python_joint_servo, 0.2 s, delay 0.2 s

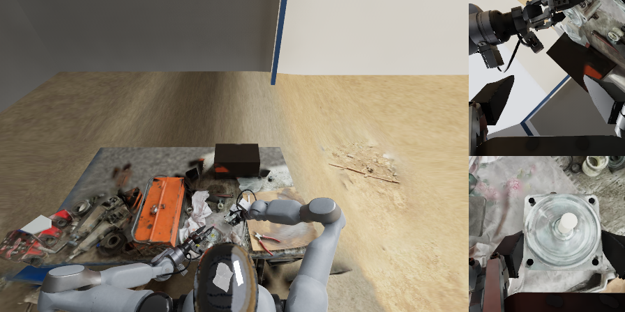R joints 36 60 -100 92 92 -18 -3, 533 5 63, 28 49 -83, 87 -49 0, 75. L joints 154 11 -69 -127 76 34 -9, 410 125 203, 76 -63 -15, 39 62 -68, 82. Camera -95 -19 1244, 71 1 -71, 1 -100 0
right.servo_j([0.626, 1.048, -1.753, 1.601, 1.614, -0.319, -0.053])
right.gripper.move(0.075)
left.servo_j([2.682, 0.196, -1.209, -2.220, 1.325, 0.585, -0.160])
left.gripper.move(0.082)

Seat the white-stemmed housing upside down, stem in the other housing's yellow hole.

right.servo_j([0.676, 1.015, -1.729, 1.639, 1.644, -0.340, -0.069])
right.gripper.move(0.034)
left.servo_j([2.711, 0.213, -1.212, -2.206, 1.267, 0.621, -0.220])
left.gripper.move(0.081)
